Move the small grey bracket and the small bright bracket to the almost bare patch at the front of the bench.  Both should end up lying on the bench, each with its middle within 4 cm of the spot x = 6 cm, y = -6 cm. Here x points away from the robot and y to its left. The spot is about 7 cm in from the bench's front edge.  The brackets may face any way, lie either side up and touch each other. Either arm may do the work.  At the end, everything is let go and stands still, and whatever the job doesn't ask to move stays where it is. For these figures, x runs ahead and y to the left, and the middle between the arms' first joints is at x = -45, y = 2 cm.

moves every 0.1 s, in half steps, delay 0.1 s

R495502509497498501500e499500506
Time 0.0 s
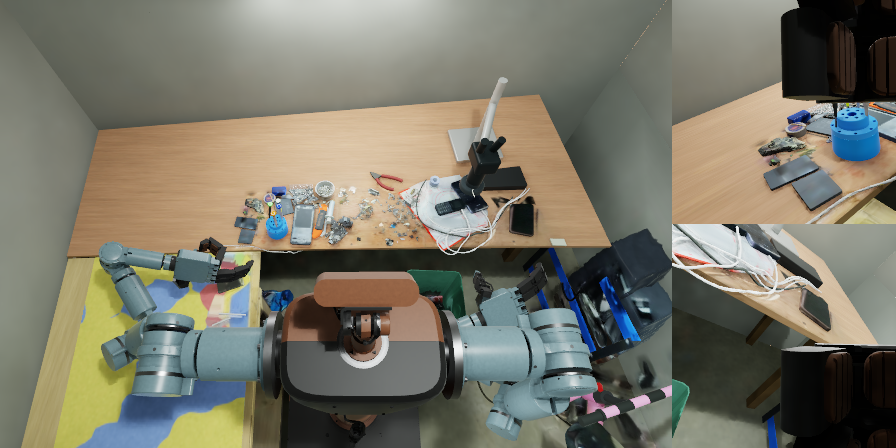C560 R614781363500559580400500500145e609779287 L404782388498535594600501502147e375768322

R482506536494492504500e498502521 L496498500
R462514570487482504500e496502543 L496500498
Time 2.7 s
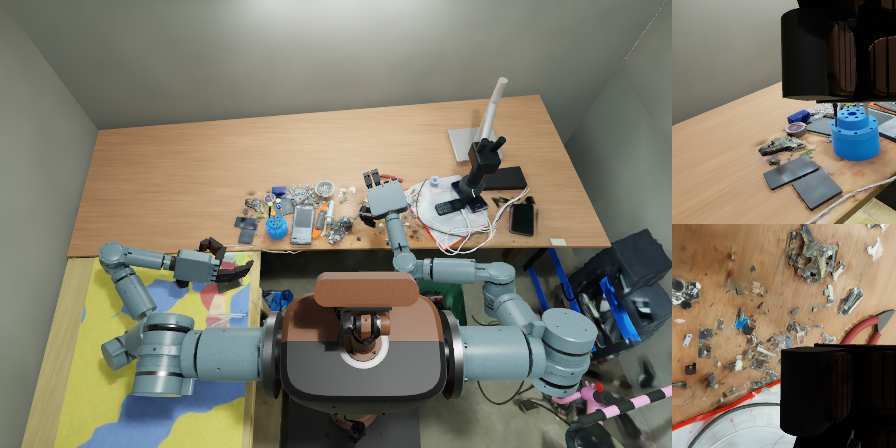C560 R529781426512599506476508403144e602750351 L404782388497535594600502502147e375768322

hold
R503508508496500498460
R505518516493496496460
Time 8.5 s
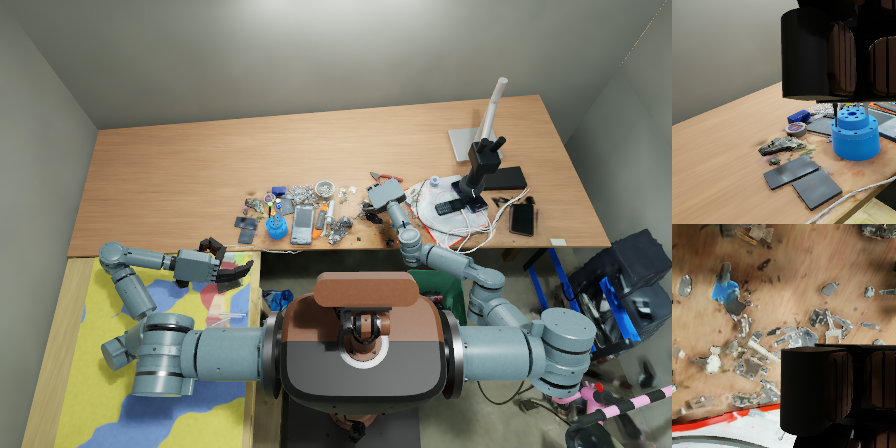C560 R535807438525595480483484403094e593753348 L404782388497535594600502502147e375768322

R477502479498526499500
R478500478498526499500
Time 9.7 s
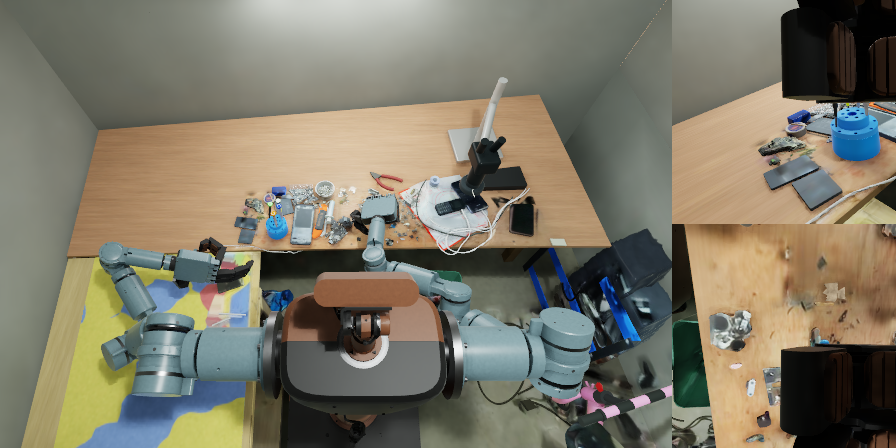C560 R530807425516595472447484416097e572751339 L404782388497535594600502502147e375768322

R495502475e512500508
R497502476
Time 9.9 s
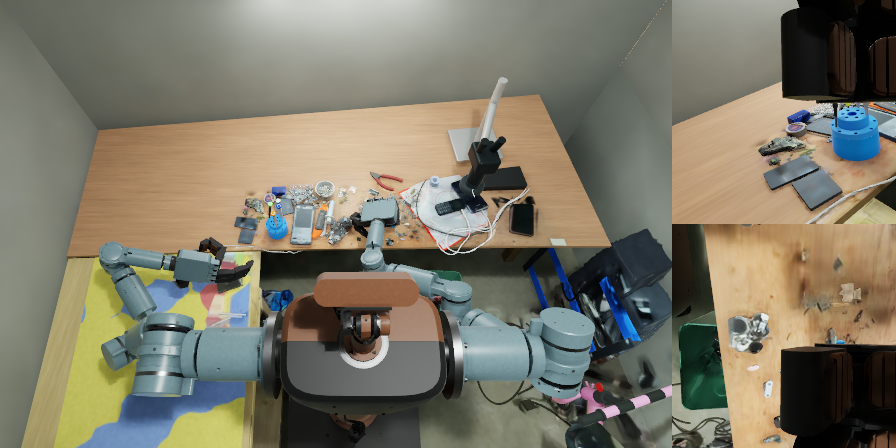C560 R530807423515595472446484417098e573752340 L404782388497535594600502502147e375768322

R490502475
R489502474497498501500
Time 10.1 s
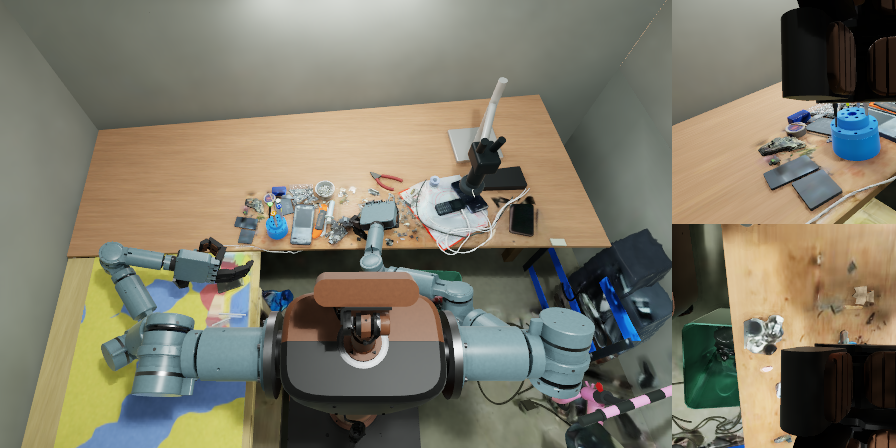C560 R529807420516595472446485417098e574753339 L404782388497535594600502502147e375768322

R493502483
R492502485
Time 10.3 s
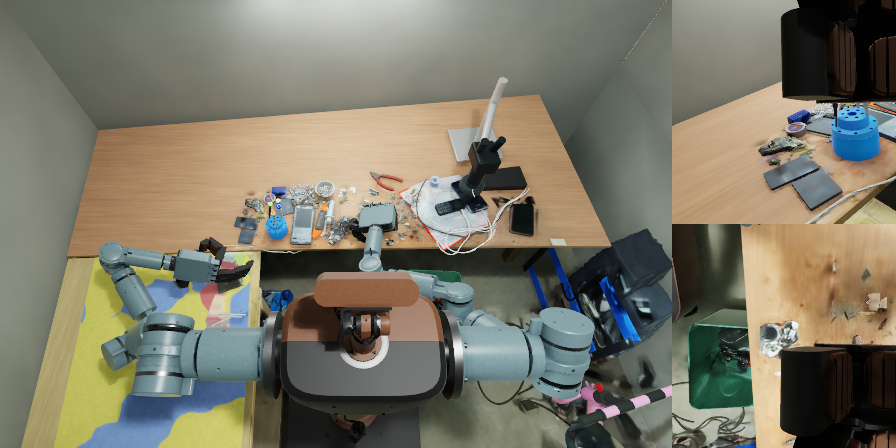C560 R528807417516595472447484417098e574753339 L404782388497535594600502502147e375768322

R488502480
R485502477
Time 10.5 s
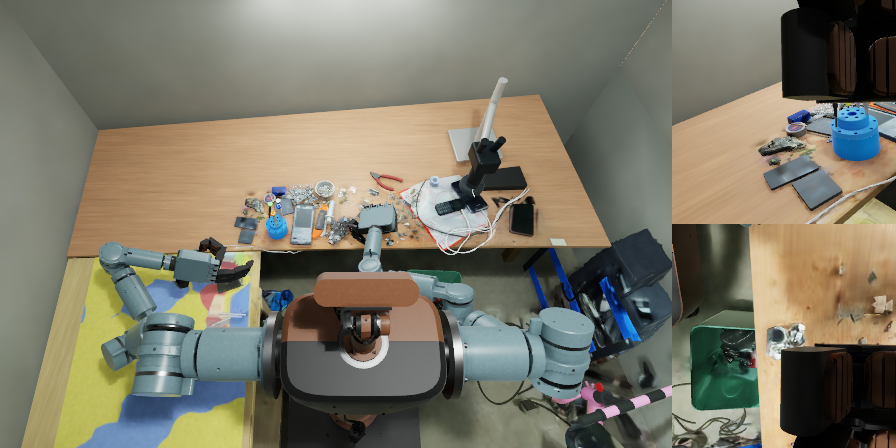C560 R528807416516595472447484417099e574754339 L404782388497535594600502502147e375768322

R484502474500502500500e489494499
R491502473e498496504
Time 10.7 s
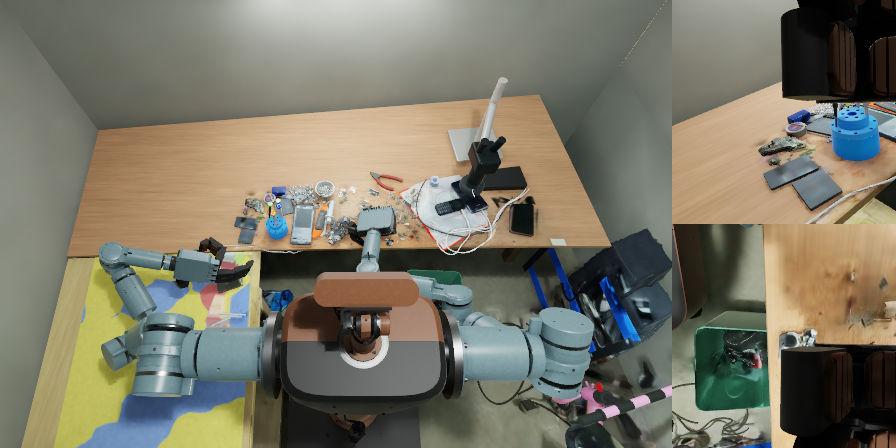C560 R526807413515595472446484417100e573754338 L404782388497535594600502502147e375768322

R497500474
R501500480
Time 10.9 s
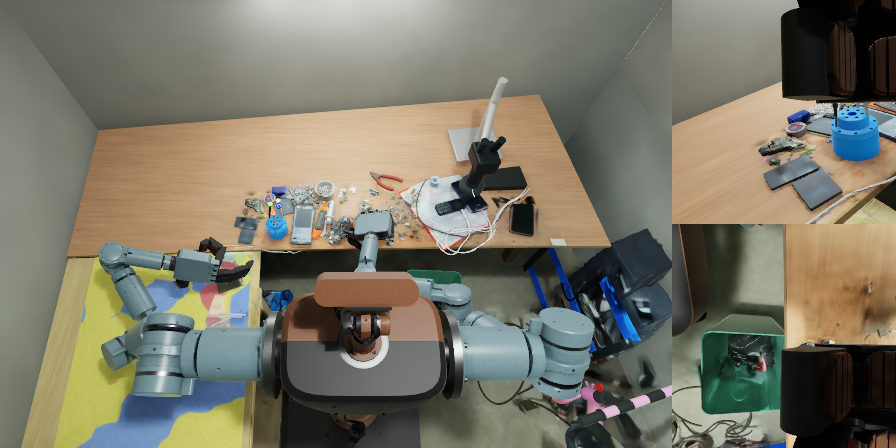C560 R525807410515595472446484417099e573753338 L404782388497535594600502502147e375768322

R500502478
R500502473
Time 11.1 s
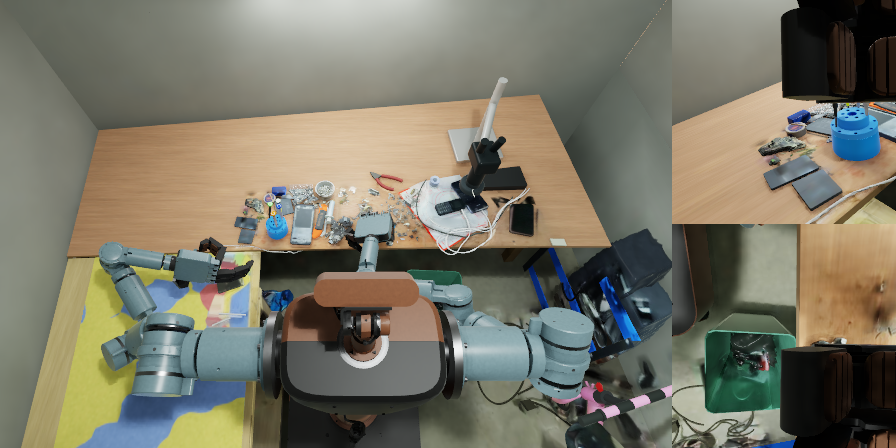C560 R525807408515595472446484417099e574754338 L404782388497535594600502502147e375768322

R500502473
R501502476
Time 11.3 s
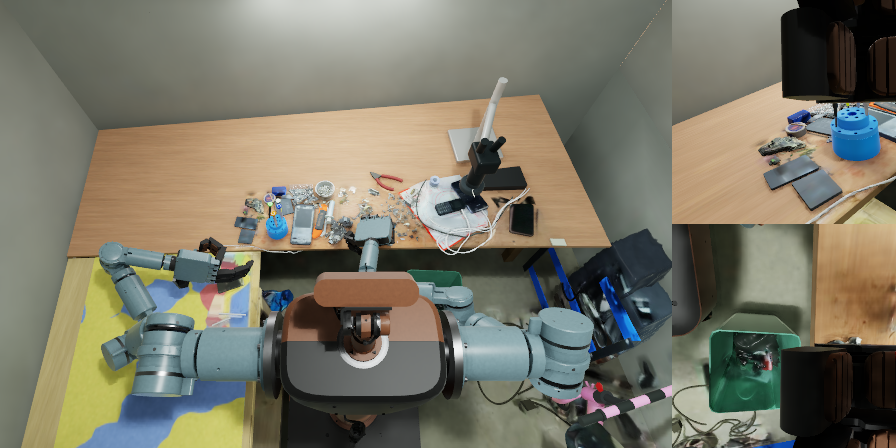C560 R525807405515595472446484417099e575755337 L404782388497535594600502502147e375768322

R500502478
R499486488
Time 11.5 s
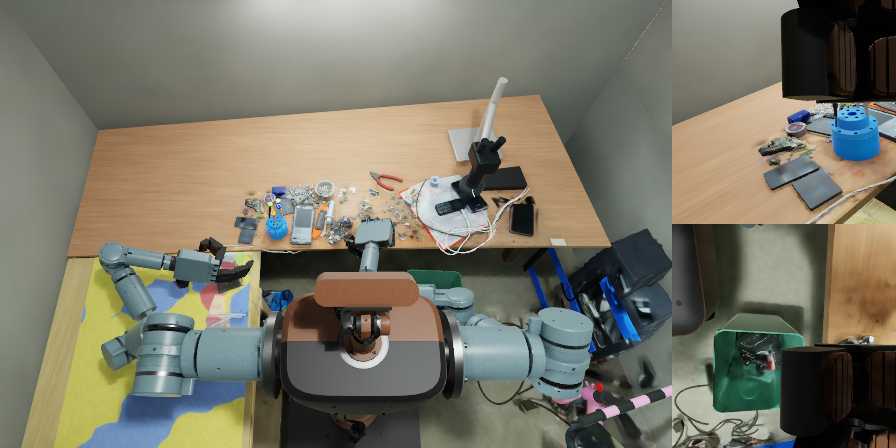C560 R525807403515595472446484417099e575756337 L404782388497535594600502502147e375768322

R501470498e508488520
R511464523500494500500e528484537
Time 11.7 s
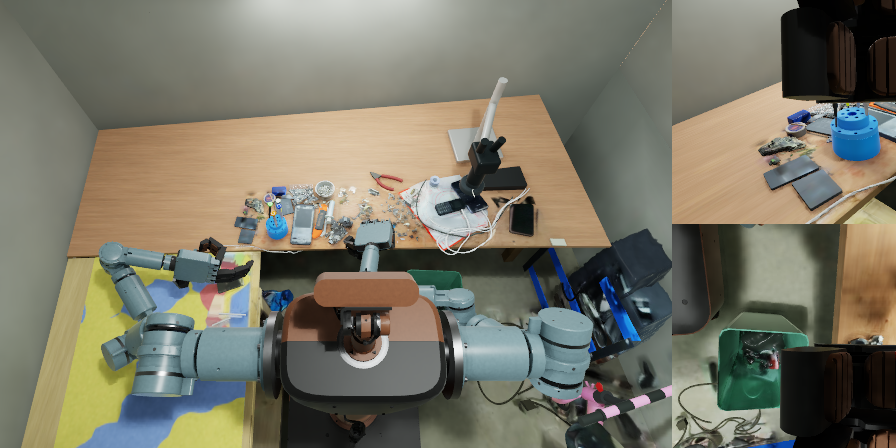C560 R525806401516594471446483417096e576756337 L404782388497535594600502502147e375768322

R520464548500486500500
R527468554502490501500
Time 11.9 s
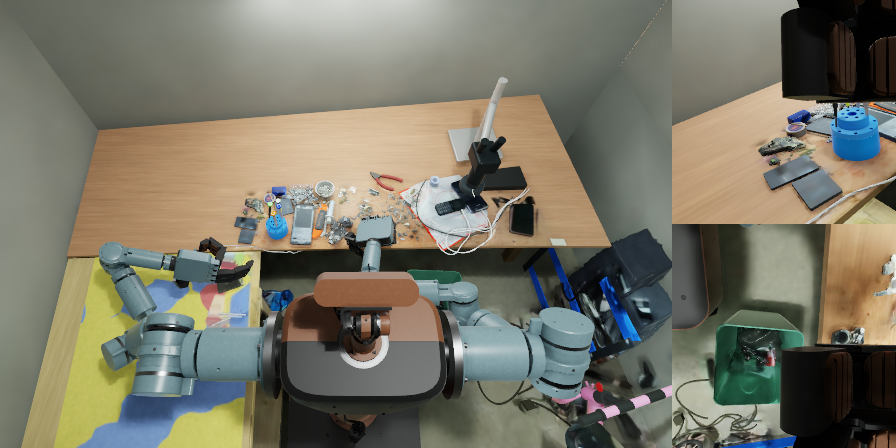C560 R526802404517594471449483415096e579754341 L404782388497535594600502502147e375768322

R527470549502494501500
R525470548500494500495
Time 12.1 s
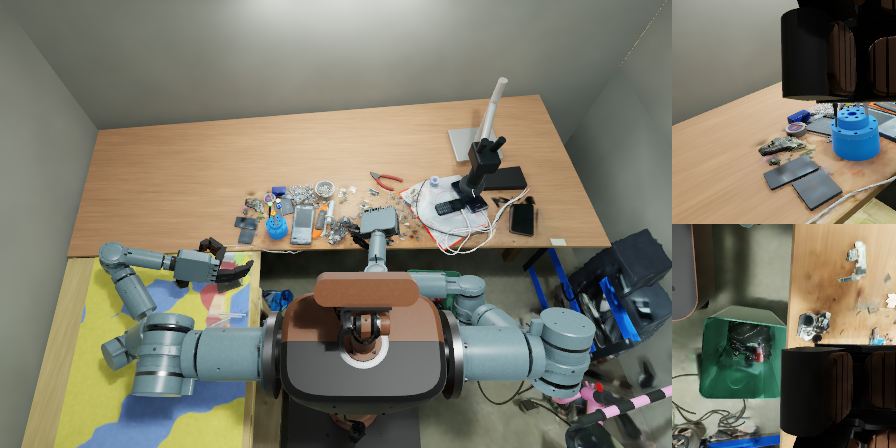C560 R529799410518594472452483414096e583753345 L404782388497535594600502502147e375768322

R523470548500494500495
R525466553500494500494
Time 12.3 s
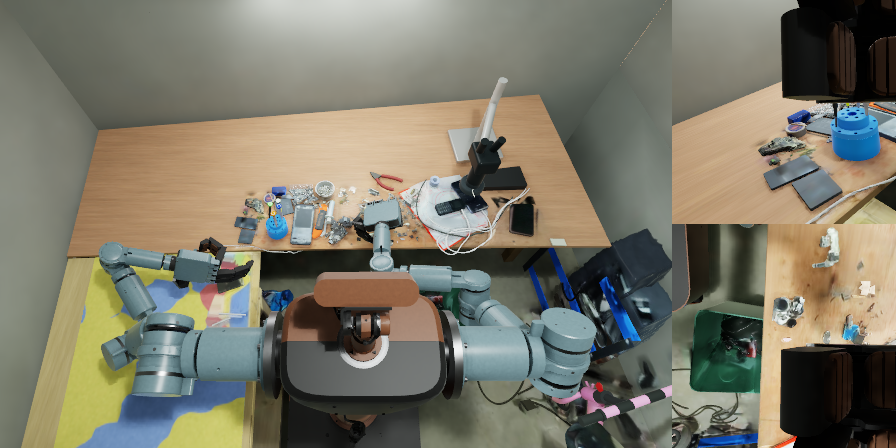C560 R531796415519594472455483413093e587751347 L404782388497535594600502502147e375768322

R528462559500494500500
R530460560502494501495
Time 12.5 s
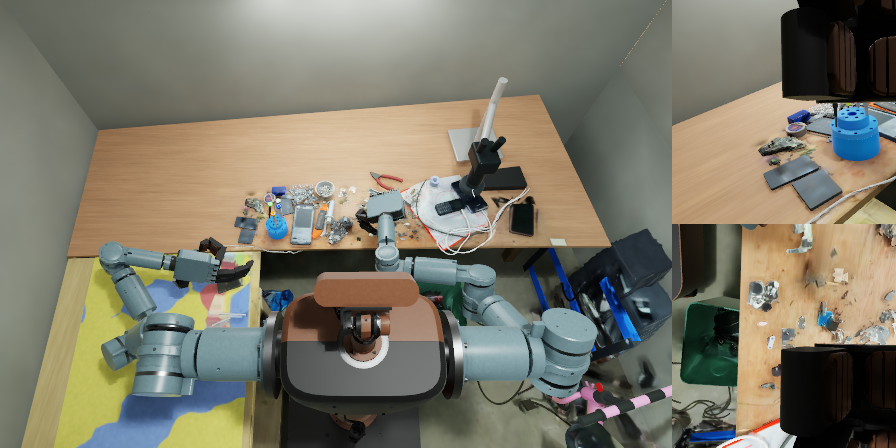C560 R534792420520594473457483411088e590749350 L404782388497535594600502502147e375768322

R530458560502494501500
R528462555500494500494e519488512
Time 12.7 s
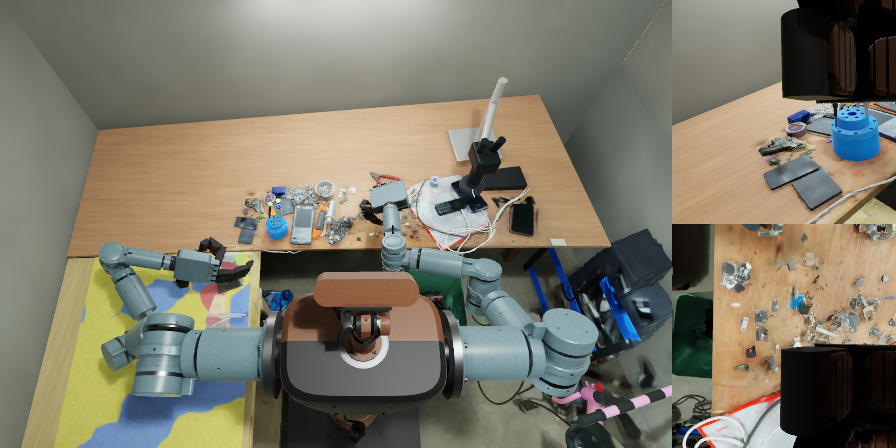C560 R536788427520594473460483410083e593746353 L404782388497535594600502502147e375768322

R523466548500494500500e512494506
R519470546499494502495
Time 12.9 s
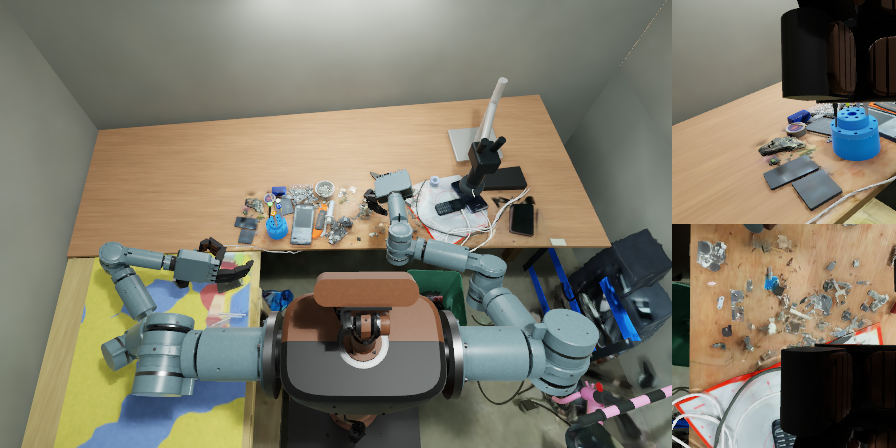C560 R539784432521594474461484409079e594745354 L404782388497535594600502502147e375768322

R521470547500494500500
R526464551502492501490
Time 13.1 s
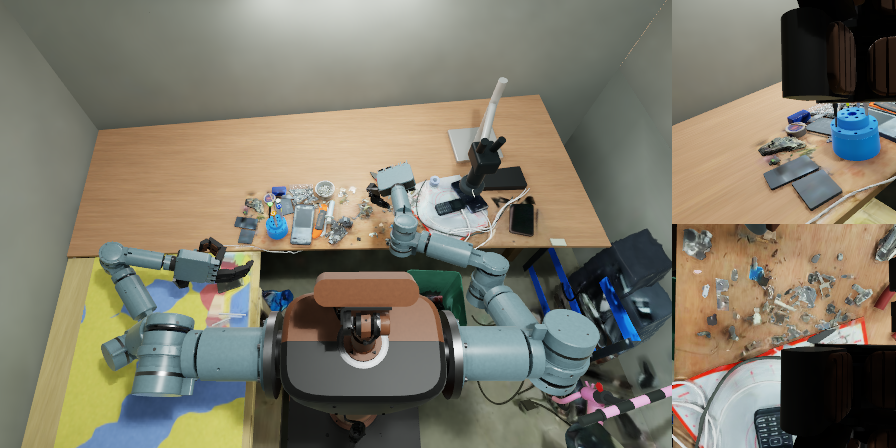C560 R541781437522594474465483408073e596743356 L404782388497535594600502502147e375768322

R526462556502488501491e515486510
R519478534500494500500e504496502
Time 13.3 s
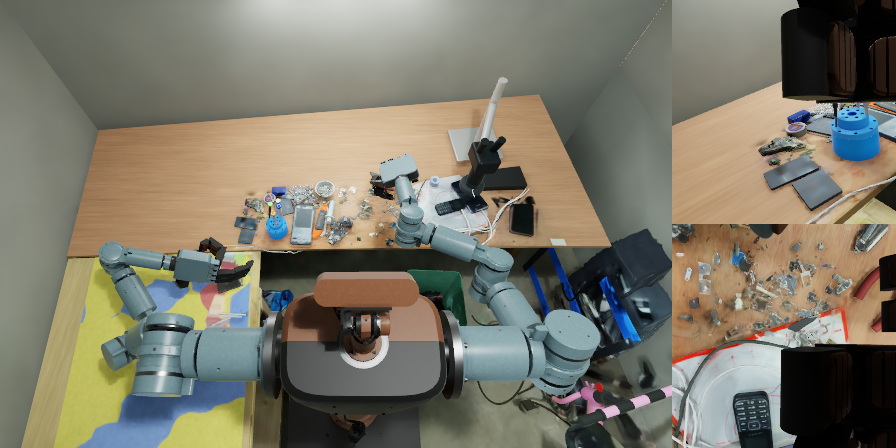C560 R544777443523594476468483407063e598741357 L404782388497535594600502502147e375768322

R504496506
hold
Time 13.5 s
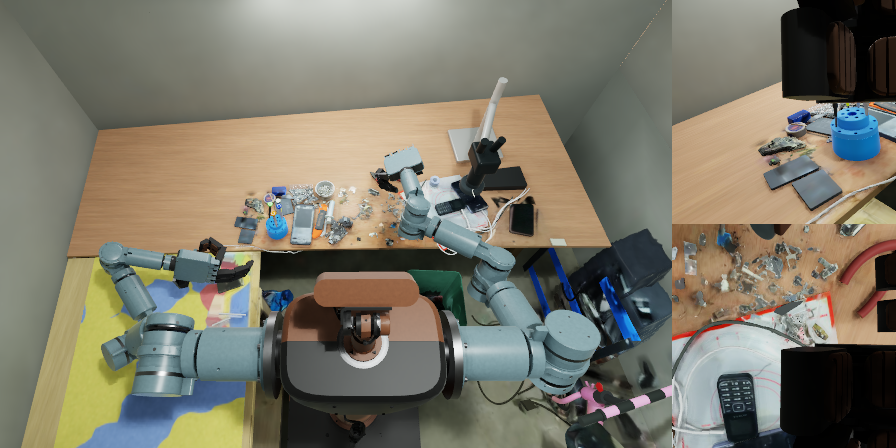C560 R546776446523594476469484406061e598740357 L404782388497535594600502502147e375768322

hold
hold
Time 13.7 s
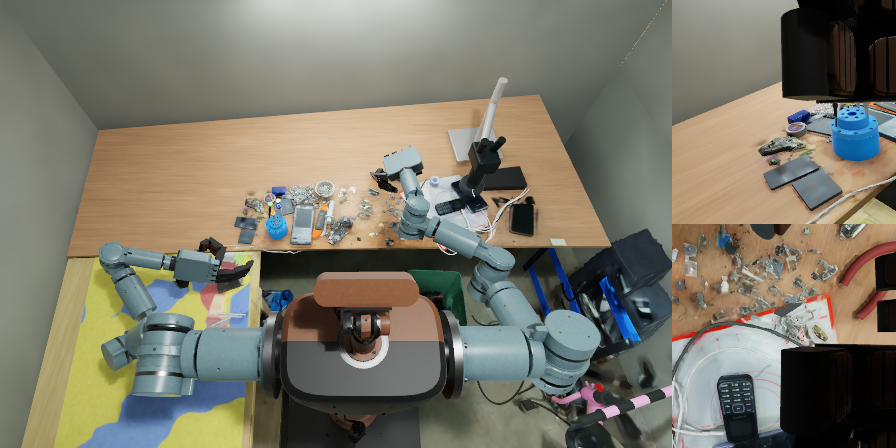C560 R546776446523594476469484406061e598740357 L404782388497535594600502502147e375768322

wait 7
R500512500
R499524502
R501530503
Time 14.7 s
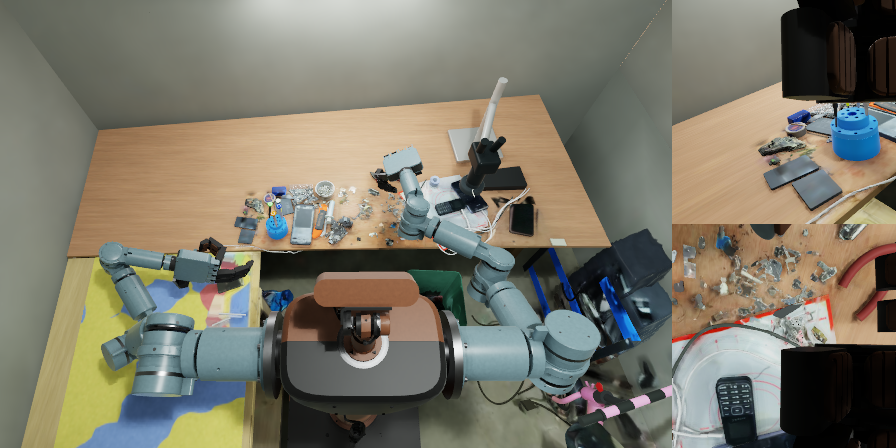C560 R546777446523594476469484406061e598741357 L404782388497535594600502502147e375768322

R502528501
R502528501e489524486
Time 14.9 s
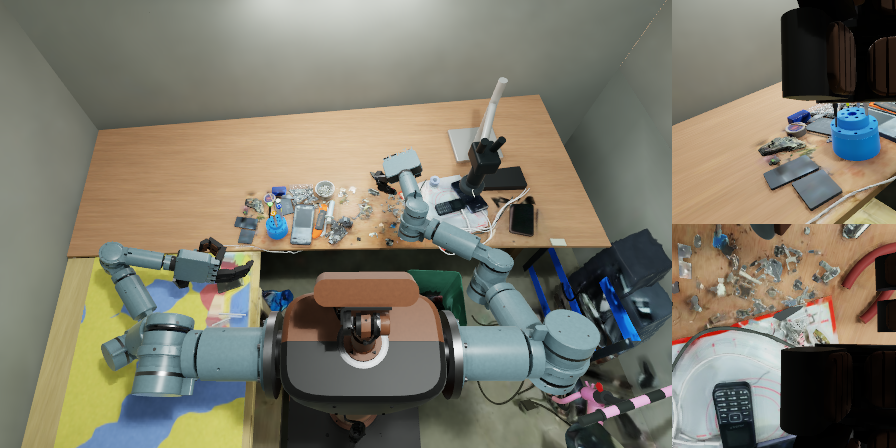C560 R546780446523594476469484406061e597742356 L404782388497535594600502502147e375768322

R501522503e488522485
R498524499
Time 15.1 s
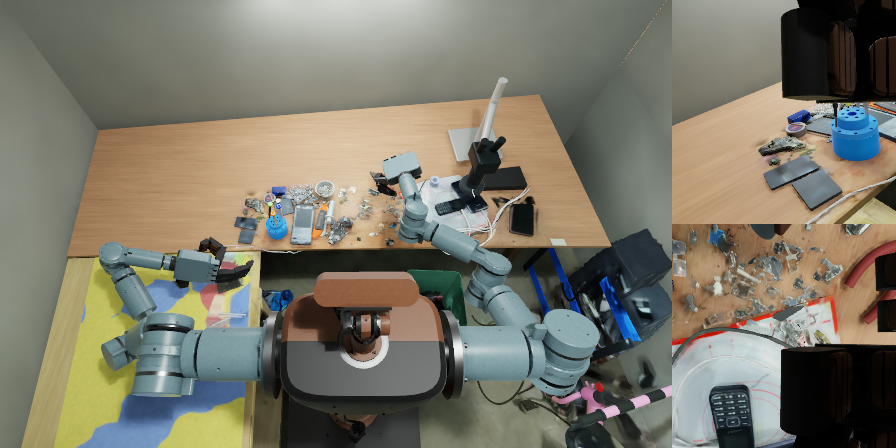C560 R546782447523594476469484406061e597743355 L404782388497535594600502502147e375768322

R500526500
R499528502
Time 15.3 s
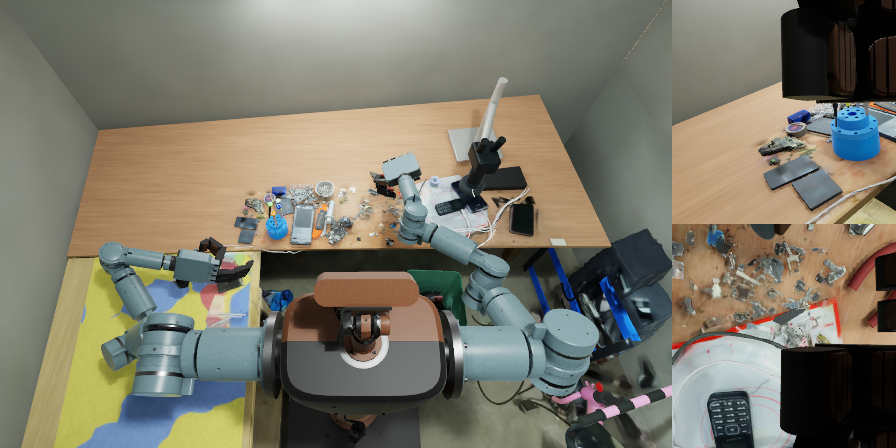C560 R546785447523594476469484406061e596745354 L404782388497535594600502502147e375768322

R501524503
R502522501
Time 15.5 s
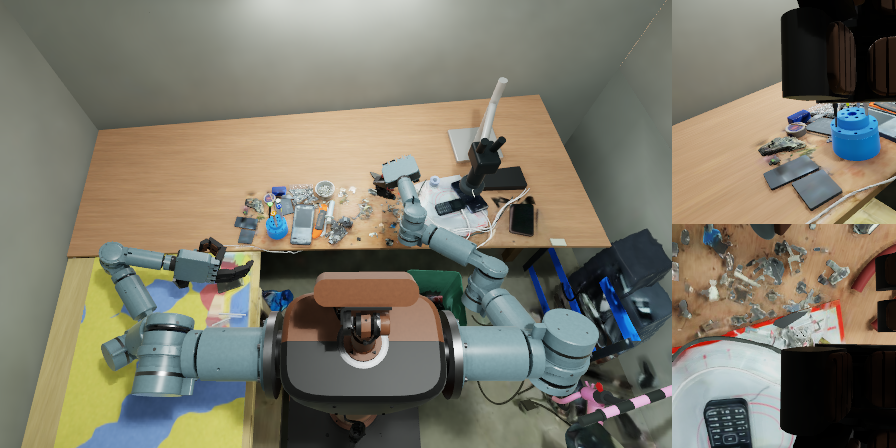C560 R546788447523594476469483406061e595746354 L404782388497535594600502502147e375768322

R502520501
R500516500
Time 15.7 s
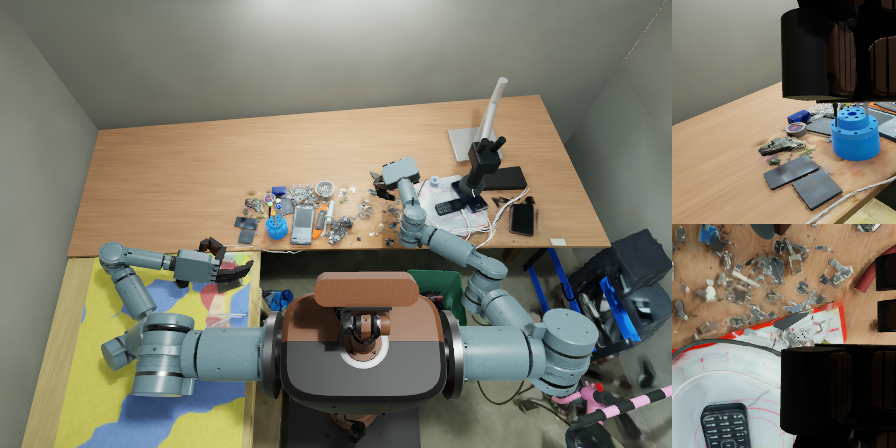C560 R546790447523594476469484406061e595746353 L404782388497535594600502502147e375768322

R500514500e492512489
R499514502e492514489
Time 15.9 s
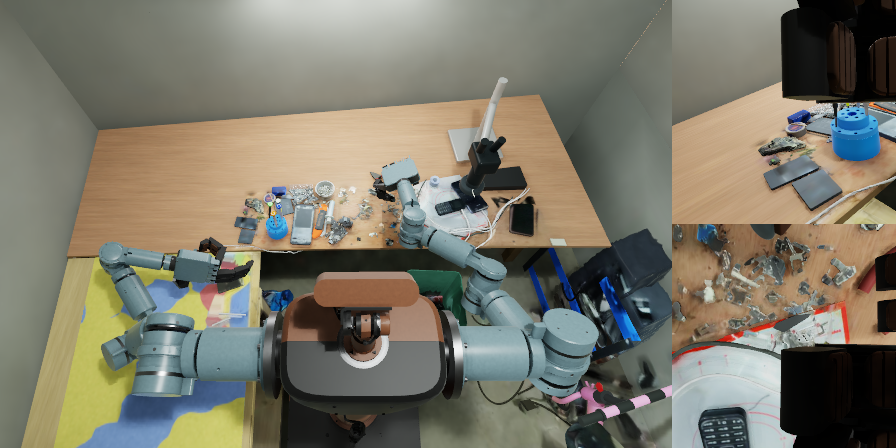C560 R546791447523594476469484406061e594747353 L404782388497535594600502502147e375768322

R498516499
R500512500
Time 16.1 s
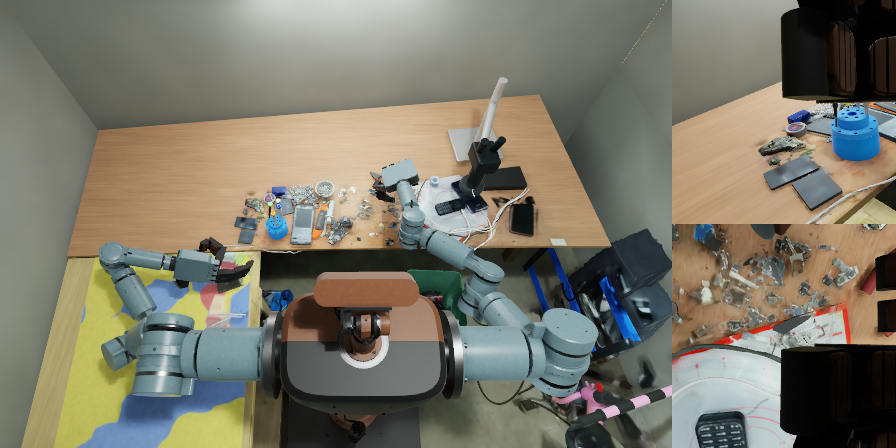C560 R546793447523594476469484406061e593748352 L404782388497535594600502502147e375768322

R500510500
R502510501
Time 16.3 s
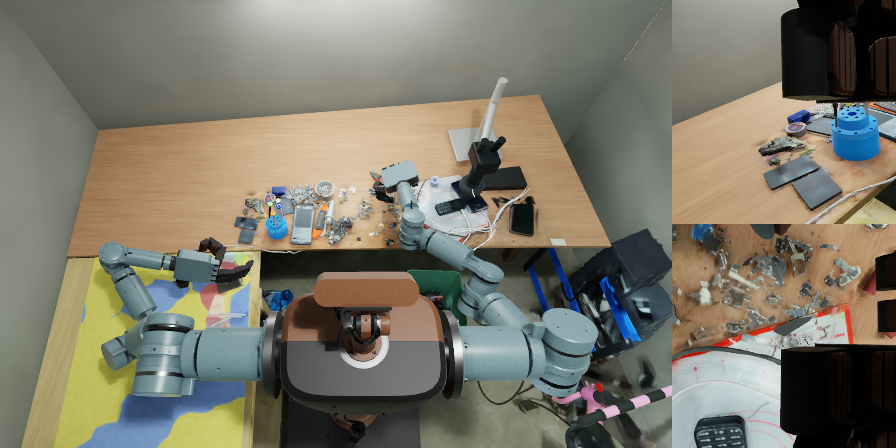C560 R546794447523594476469484406061e593748351 L404782388497535594600502502147e375768322

R502510501
R500508500
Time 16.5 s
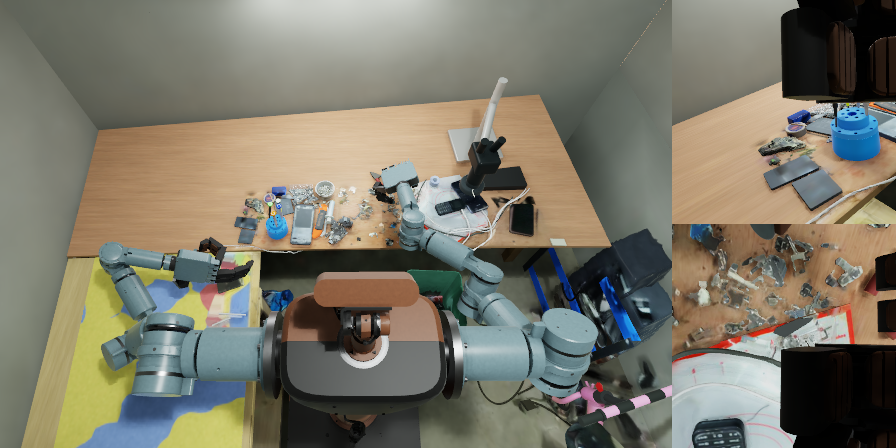C560 R546795447523594476469484406061e592749351 L404782388497535594600502502147e375768322

R500508500
R500506500
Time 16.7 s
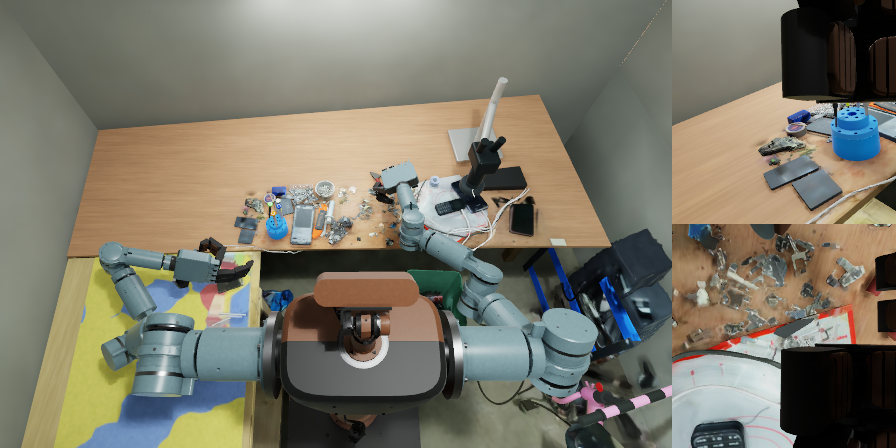C560 R546796447523594476469484406061e592749351 L404782388497535594600502502147e375768322

R500506500
R499506502
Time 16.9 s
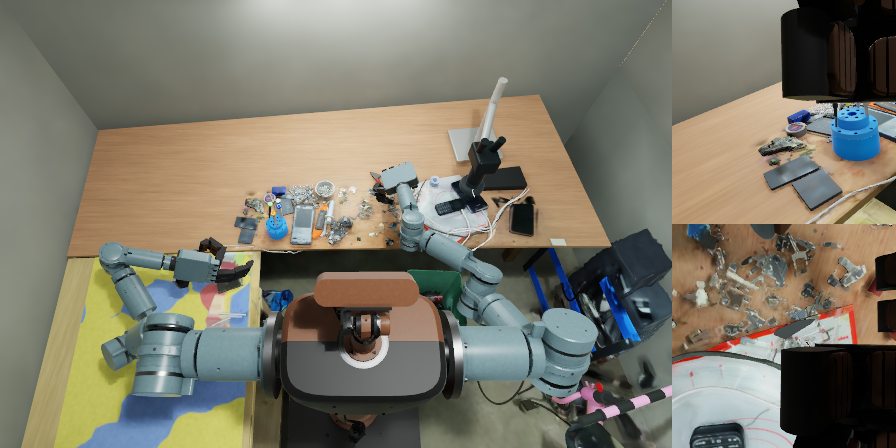C560 R546796448523594476469484406061e592749351 L404782388497535594600502502147e375768322

R502506501
R500504500
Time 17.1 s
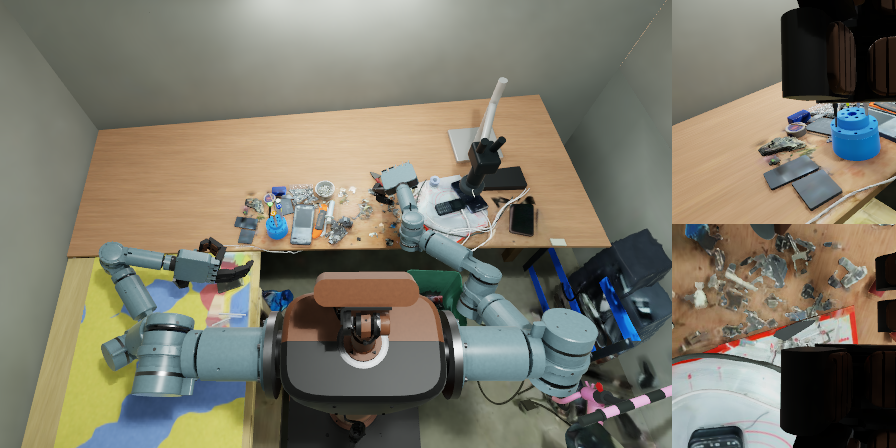C560 R546797448523594476469483406061e592749351 L404782388497535594600502502147e375768322

R500504500
R502504501
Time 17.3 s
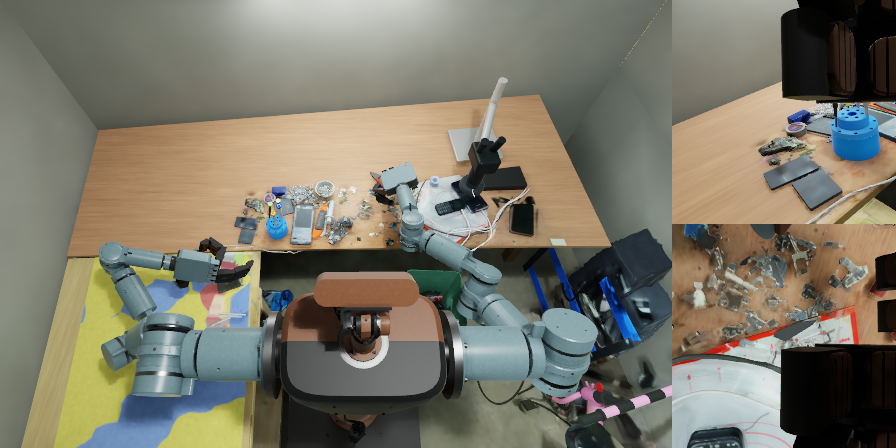C560 R546797448523594476469484406061e592749351 L404782388497535594600502502147e375768322

R500506500
R500506500e495508493
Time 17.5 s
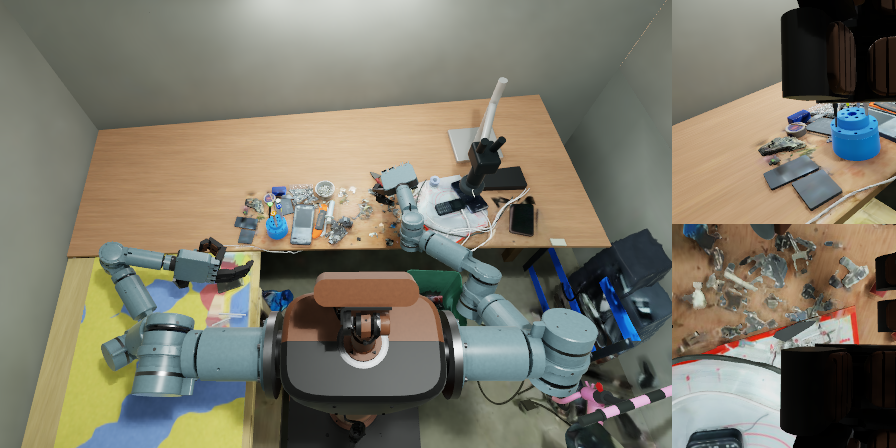C560 R546798448523594476469484406061e591749351 L404782388497535594600502502147e375768322

R500504500
R500506500
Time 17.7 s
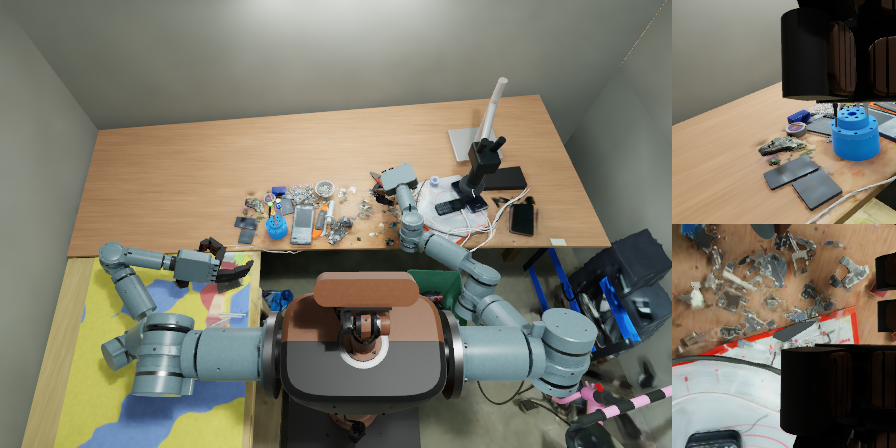C560 R546798448523594476469484406061e591750350 L404782388497535594600502502147e375768322

R500506500502500501500
hold
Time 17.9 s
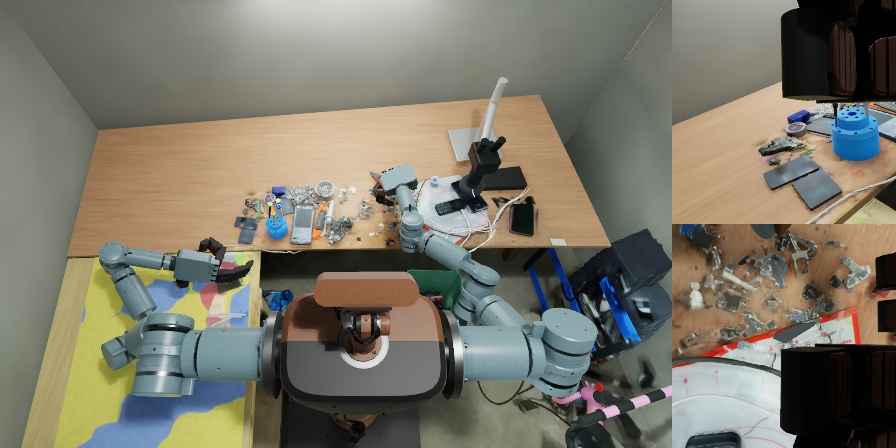C560 R546799448523594476469484406061e590750350 L404782388497535594600502502147e375768322

hold
hold
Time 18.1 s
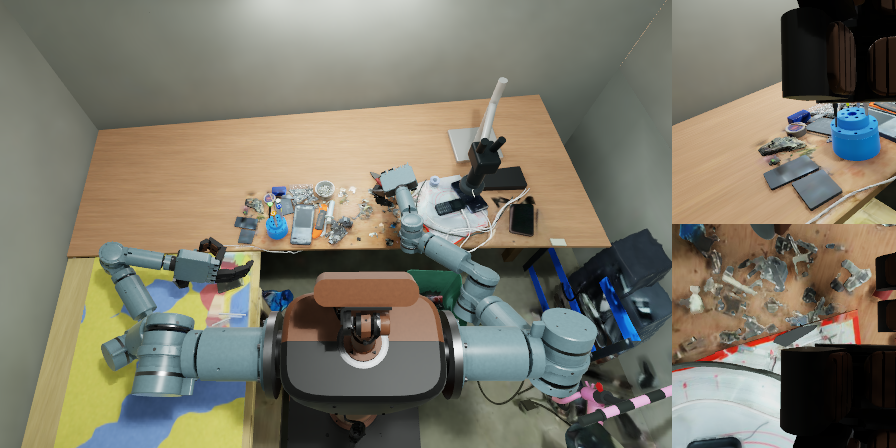C560 R545799448522595477469484406061e590750350 L404782388497535594600502502147e375768322

hold
hold
R504508493500504500536
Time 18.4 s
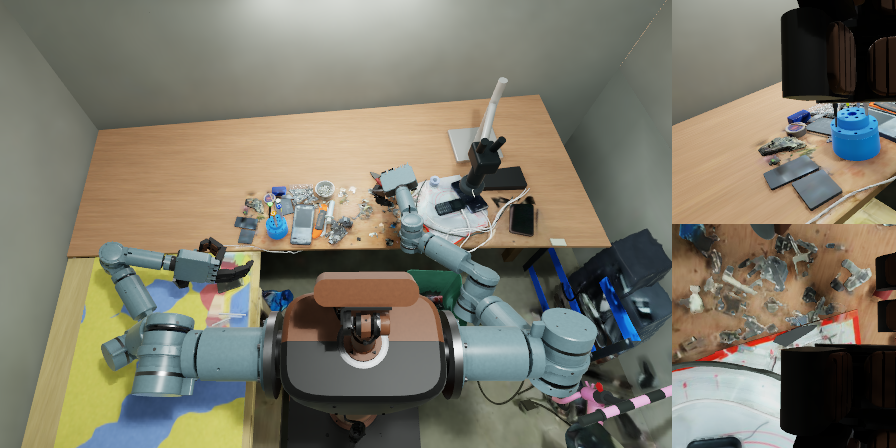C560 R545799448522595477469484406061e590750350 L404782388497535594600502502147e375768322

R508518484500508500536
R507522481500508500515
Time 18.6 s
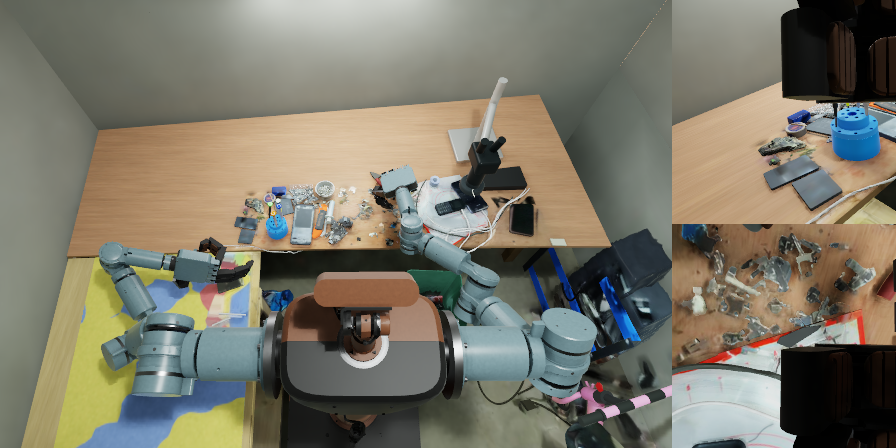C560 R545800447522595476469484406079e590751349 L404782388497535594600502502147e375768322

R505516485500506500500
R505518487500508500500
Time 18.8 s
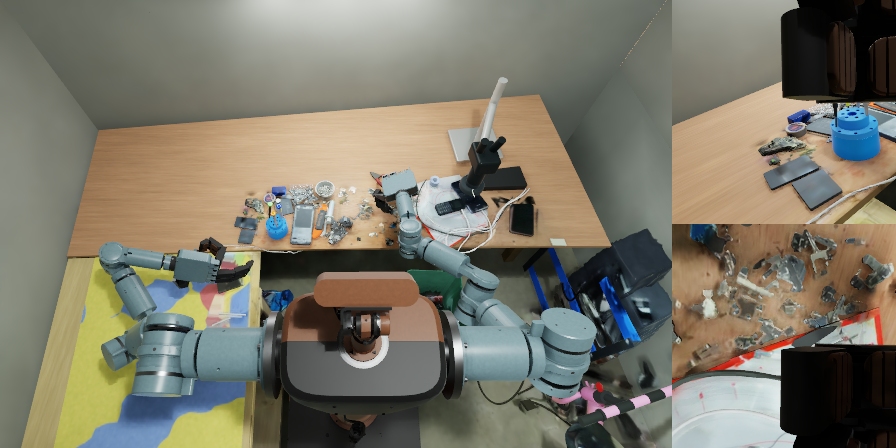C560 R546803445521595476465484408094e590752348 L404782388497535594600502502147e375768322

R505522485500510500500
R504518488499506497500
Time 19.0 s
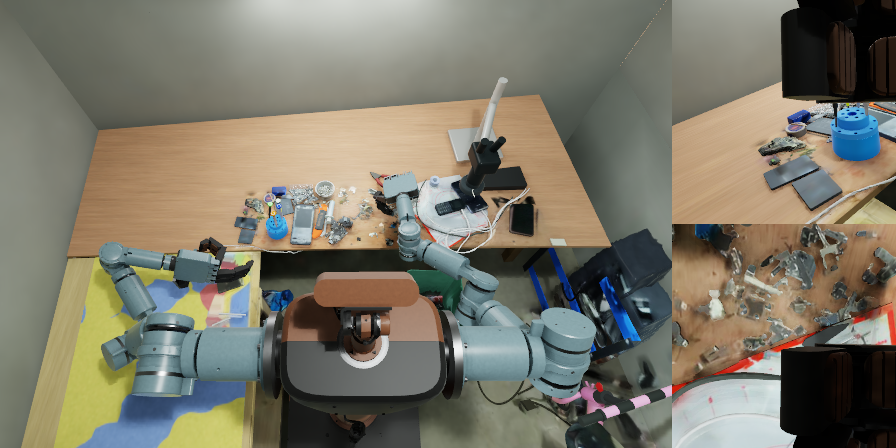C560 R547804443520595475462484409094e590753347 L404782388497535594600502502147e375768322

R499508497
R500506500
